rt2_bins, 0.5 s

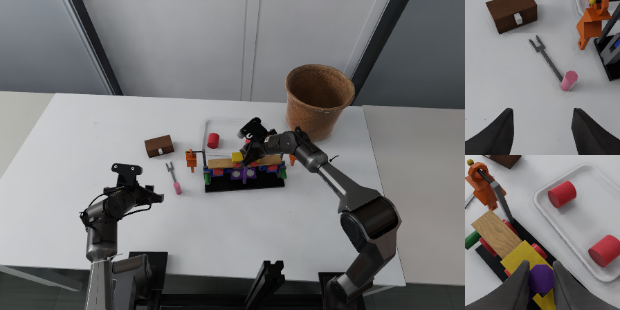R 382 -1 201, 39 53 -75, 81 -59 0, 20. L 220 301 194, 67 -6 -74, -8 -100 0, 49. Camera -141 24 937, 56 2 -83, 6 -100 2

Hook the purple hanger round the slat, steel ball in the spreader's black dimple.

0 128 128 128 129 129 128 155 128 128 128 128 128 128 129
